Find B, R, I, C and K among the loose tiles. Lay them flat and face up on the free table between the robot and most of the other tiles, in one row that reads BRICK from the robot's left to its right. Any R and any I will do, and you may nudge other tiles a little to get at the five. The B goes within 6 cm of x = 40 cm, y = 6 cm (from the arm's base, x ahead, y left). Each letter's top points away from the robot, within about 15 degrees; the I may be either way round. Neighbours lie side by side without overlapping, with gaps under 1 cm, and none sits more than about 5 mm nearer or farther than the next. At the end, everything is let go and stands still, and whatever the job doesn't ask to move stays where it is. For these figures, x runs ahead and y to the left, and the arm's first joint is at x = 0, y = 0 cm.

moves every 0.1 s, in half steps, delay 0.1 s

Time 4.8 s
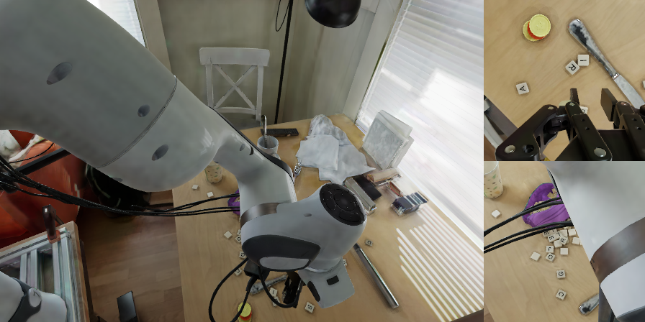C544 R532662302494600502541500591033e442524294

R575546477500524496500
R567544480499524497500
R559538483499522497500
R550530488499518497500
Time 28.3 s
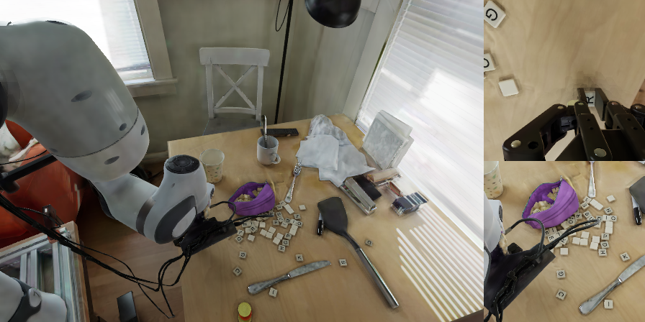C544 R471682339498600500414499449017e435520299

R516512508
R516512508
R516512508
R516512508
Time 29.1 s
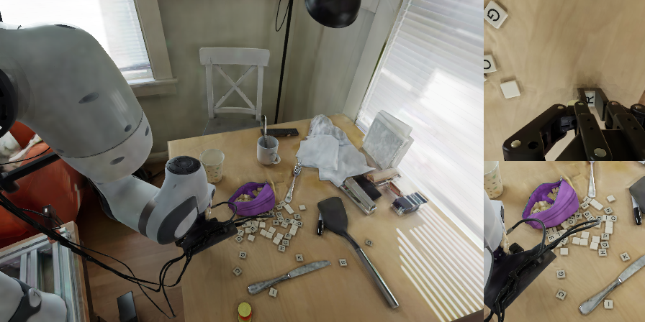C544 R472684340499600500414499450017e436521300

R504504502
hold
hold
hold
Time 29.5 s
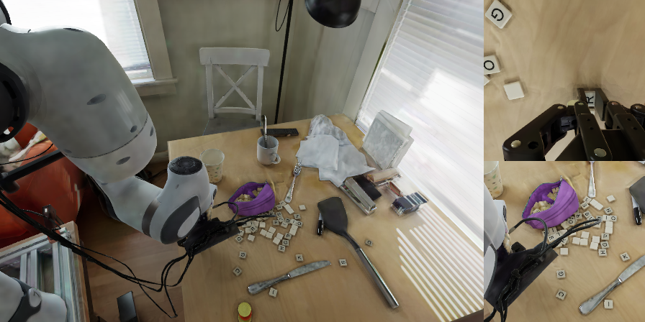C544 R473685340499600500414499450017e437521301

hold
R498498499500500500514
R498496499500500500511
R498496499500500500511
hold
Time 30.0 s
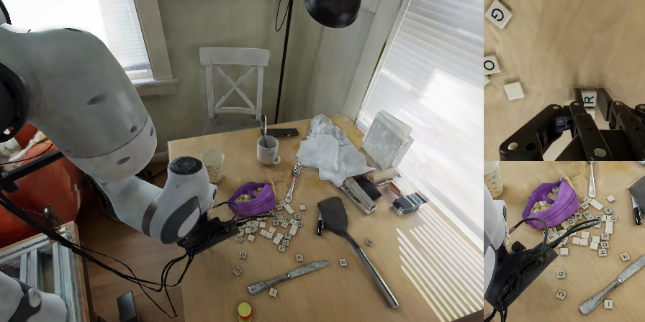C544 R473685340499600500414499450027e437521301

R498486499
R498476499
R508462493500494500505
R517448483498488499505
R537448462497478501500
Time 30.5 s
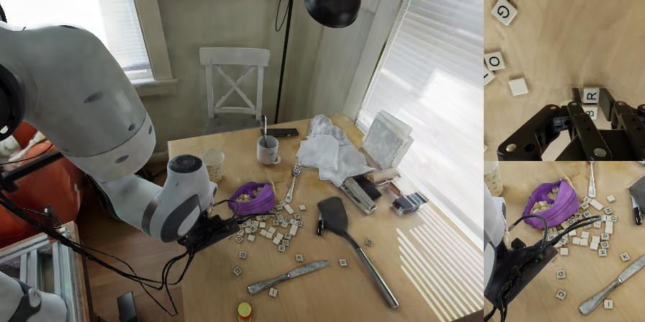C544 R474683341500600501414501449031e437521300

R551452447497470501500
R563466435497466503500
R571480434497466503500
R560488446497472503500
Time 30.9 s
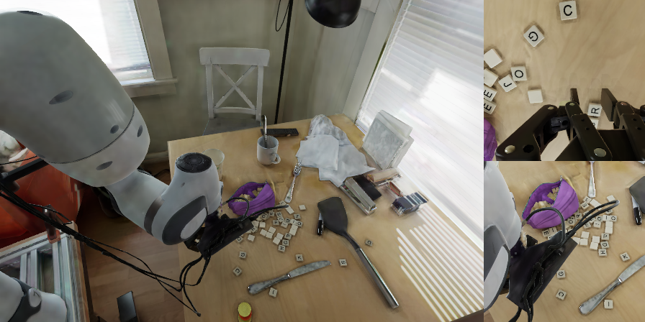C544 R482677335502600501421502438033e435518293

R562494452497474505500
R563500454499472506500
R567502456499472506500
R572506454501472507500
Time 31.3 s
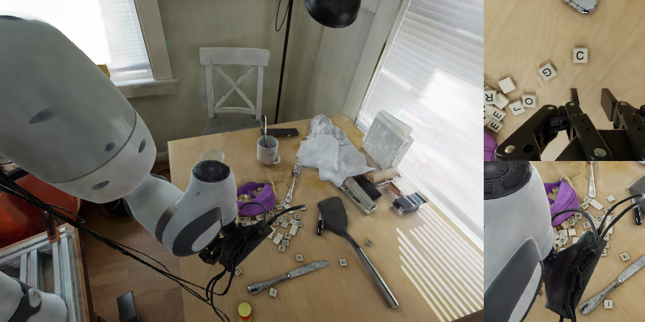C544 R492675327503600500430502429033e436519288

R575508453501472507500
R571508456500474509500
R573508457500472509500
R570508460501472507500
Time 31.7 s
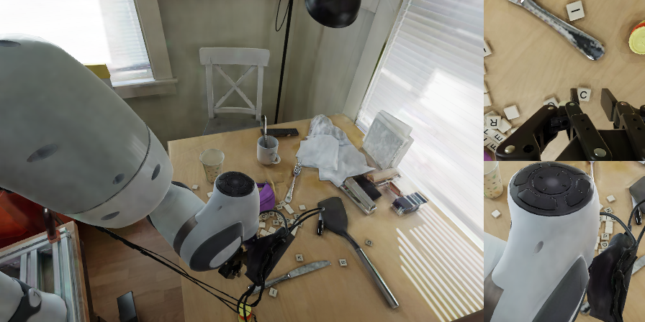C544 R504675318503600499439501421033e440521283

R564506466503474508500
R541506479503480508500
R534506485503482508500
R527506490503482508500
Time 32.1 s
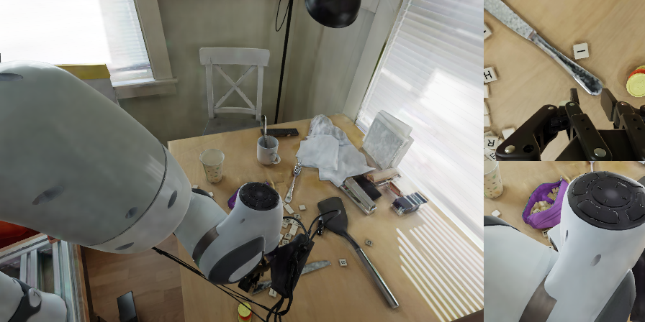C544 R513676312503600498448500415033e443524278

R525504489503482508500
R523504489503482508500
R520504490503484508500
R514504493503488508500
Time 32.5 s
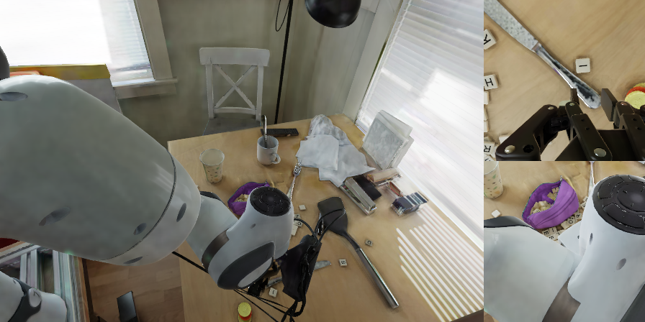C544 R518676310503600498454500411033e445526277

R511504496503488508500
R511502496503488508500
R511502494503486508500
R511502494504486506500
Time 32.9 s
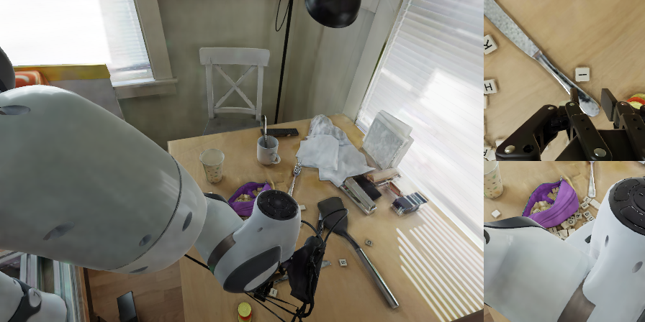C544 R520676308503600498458499409033e446527275

R508502497504490506500
R502502501504492506500
R498502504503494508500
R497502503503494508500
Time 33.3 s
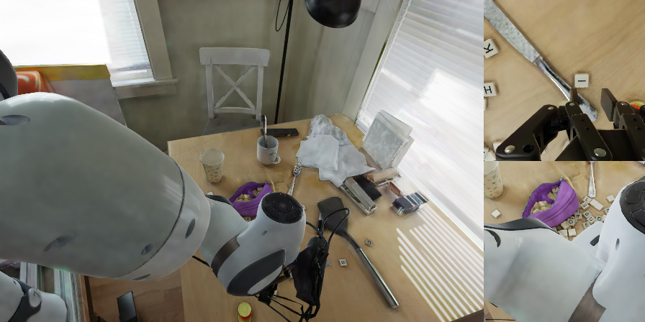C544 R522676307503600498461500408033e446528274

R497502503503494508500
R497502503504496506500
R497502503504498506500
hold
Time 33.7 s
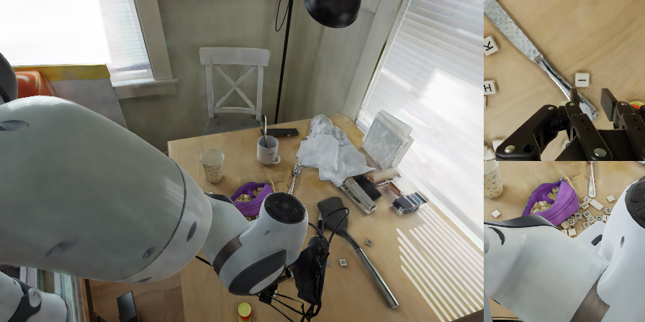C544 R522676307501600499462499407033e446528274

hold
hold
hold
hold
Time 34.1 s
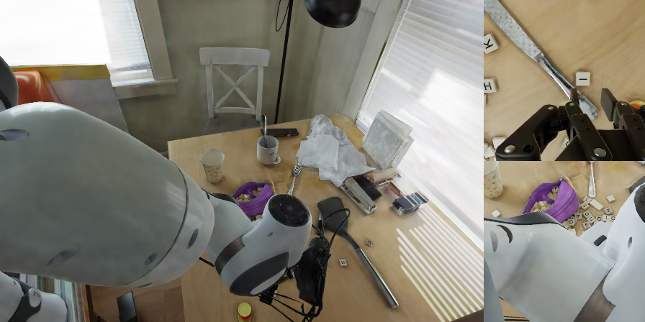C544 R521676308500600500463500407033e447529273

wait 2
R506502496500500500495
R512506492500500500495
R525510489
R533514487
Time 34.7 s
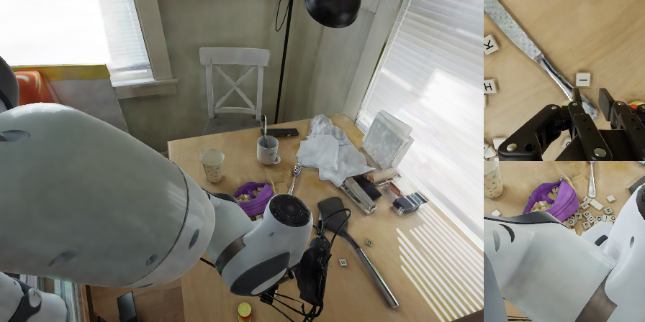C544 R522677307499600500463500407028e447529273

R533518487
R531520486
R522526490
R514530493
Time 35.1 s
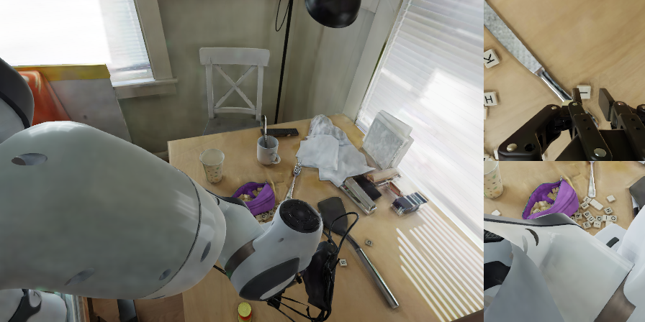C544 R526678306499600500463500407028e449532272

R509526495
R506524496
R506520496
R508518497
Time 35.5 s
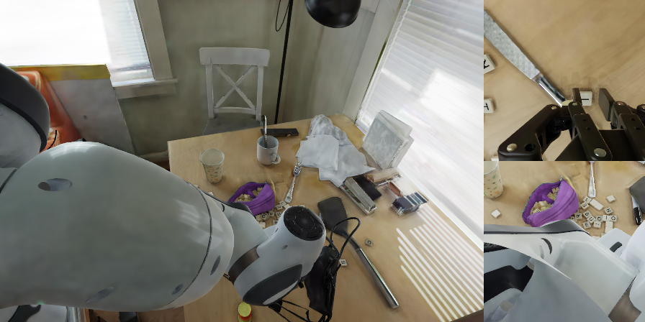C544 R526681306498600501462501408028e451534271

R508516497495498496500
R510514498495498496500
R510514498496498494500
R510512498496498494500
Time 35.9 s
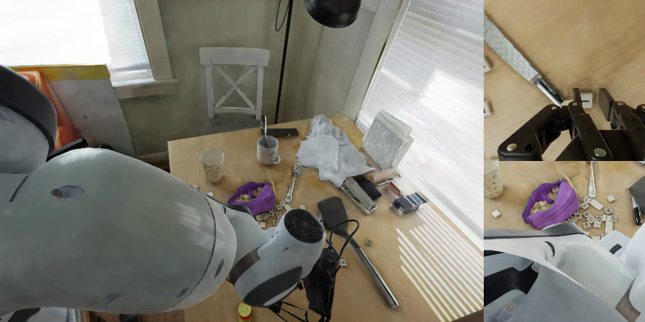C544 R526683306497600501462500408028e452536271

R511510496496498494500
R510508498496498494500
R507508499496498494500
R504506500496498494500
R502506501496498494500
R503506499496498494500
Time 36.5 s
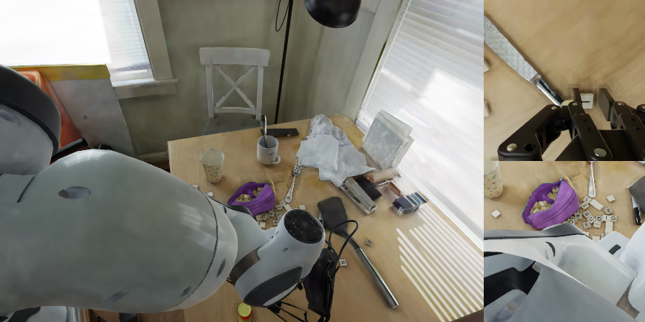C544 R526684306497600501462500408028e452536271

R503506499496498494500
R503506497496498494500
R503506497496498494500
R503506497496498494500
R503504499498500495500
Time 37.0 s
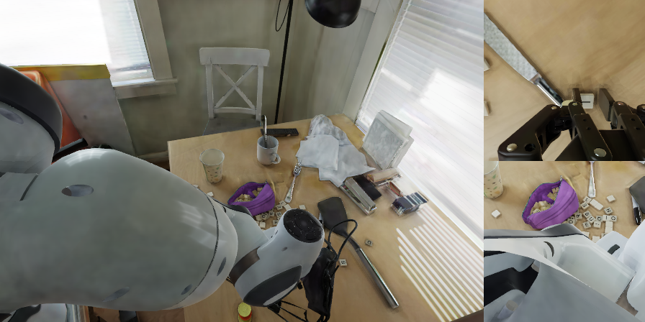C544 R526684306497600501463500407028e452536272

hold
hold
hold
hold
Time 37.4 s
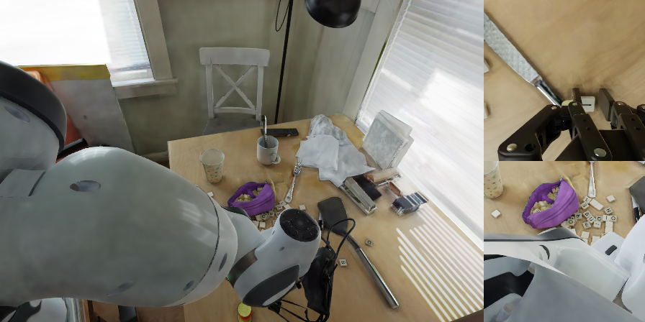C544 R526685306499600500463500407028e453536273

hold
hold
hold
R498496499500500500472
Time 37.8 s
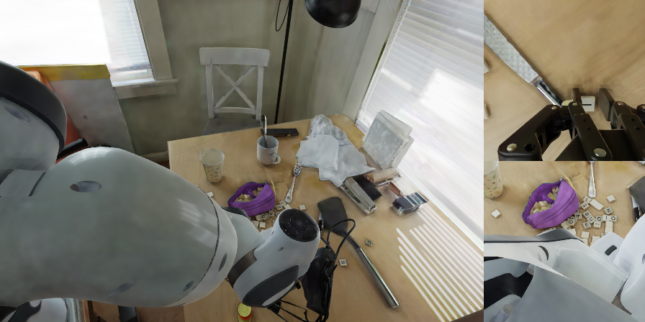C544 R526685306499600500463500407028e453536273

R498498499500500500472
R498498499500500500475
R498498499500500500483
R498498499500500500483
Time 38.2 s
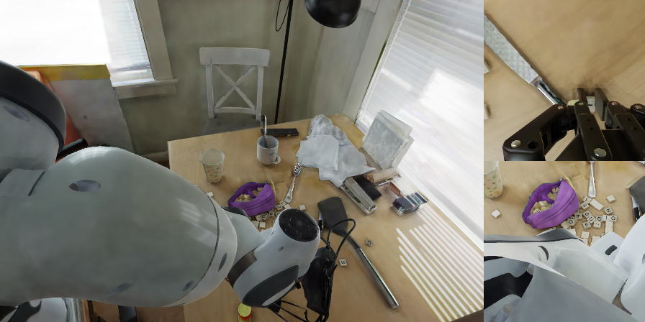C544 R526685306500600500463500407017e452536273

R498498499500500500483
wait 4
R501484498
R503468499
R491458505500506500490
R479452512500512500490
R453462525501522503490
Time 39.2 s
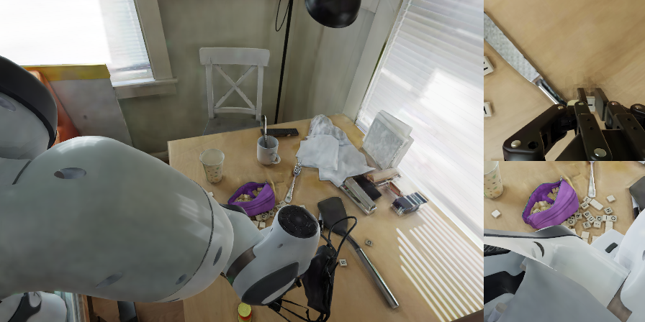C544 R527682306501600499462500407017e451534273

R433472535503528503490
R417484545503532503490
R409490553503532503490
R423492546501528503490
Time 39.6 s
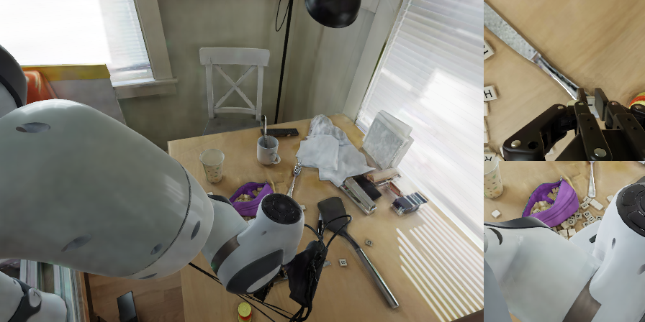C544 R518678310500600499450500413017e447529276

R424490544500526500490
R426490541500526500490
R427490539500526500490
R423490542500526500490
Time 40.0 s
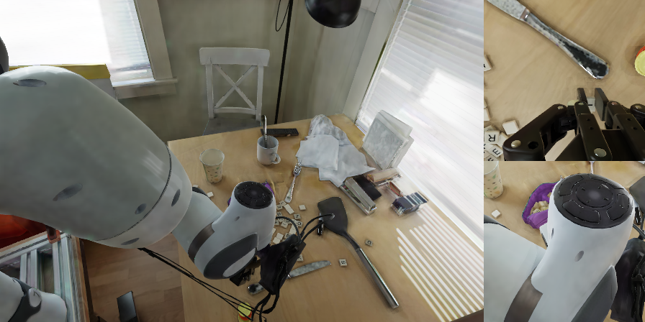C544 R506678317500600500440500420017e443524280

R423490543500526500490
R425490542500524500490
R424490544500526500490
R424490544500528500490
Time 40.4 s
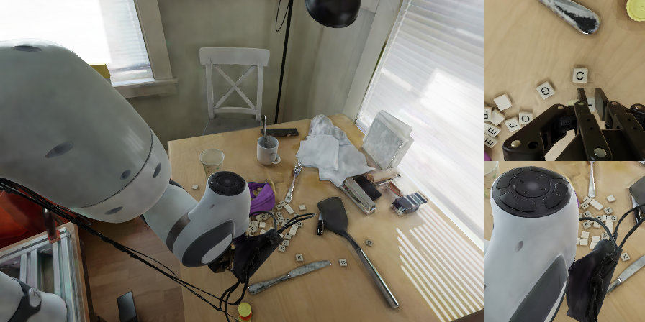C544 R494678324499600500430499428017e439521286

R437490537500526500490
R442496535500526500490
R453500531499526497490
R459502527499524497490
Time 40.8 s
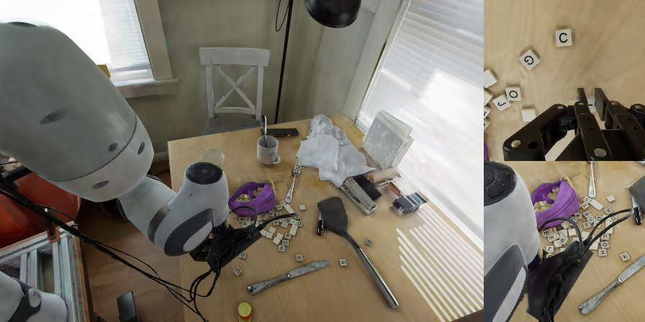C544 R484678329499600500423499436017e436519290

R469508523499522497490
R478510519500518500490
R487512514500514500490
R496510509500508500490
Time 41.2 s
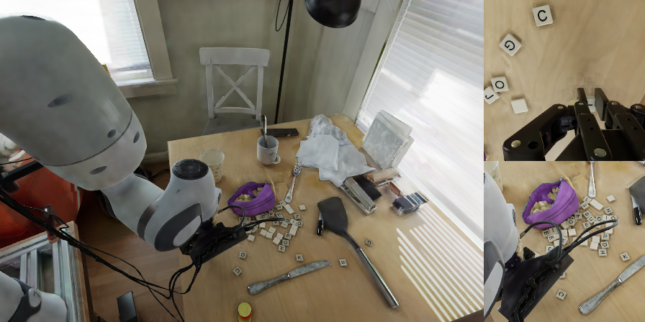C544 R477680333499600500415499447017e434518295

R501514507
R506518507
R507522508
R507524508
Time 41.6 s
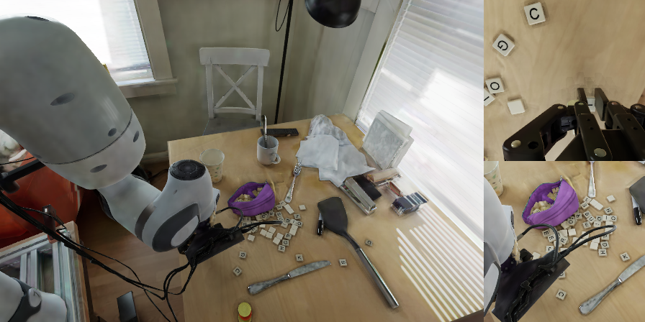C544 R475680333499600500414499449017e434518296

R507524508
R509522509
R511520510
R513518510
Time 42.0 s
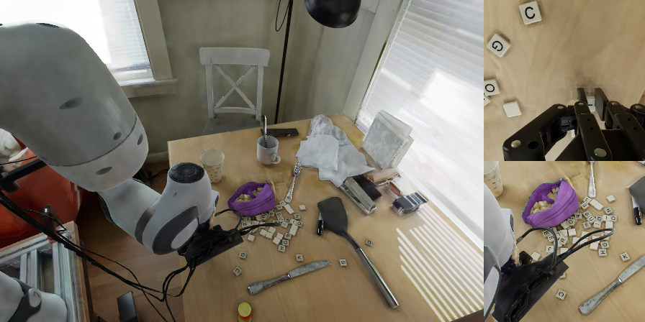C544 R475682333499600500414499450017e435519297

R515516511
R515516511
R515516509
R515514509
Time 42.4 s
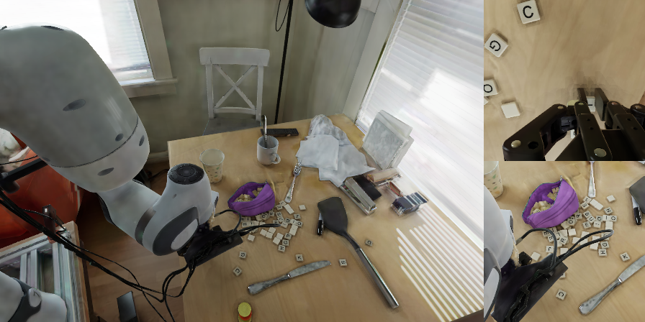C544 R474683333499600500414499450017e436519297

R517514510
R515512511
R510510507
R505506504
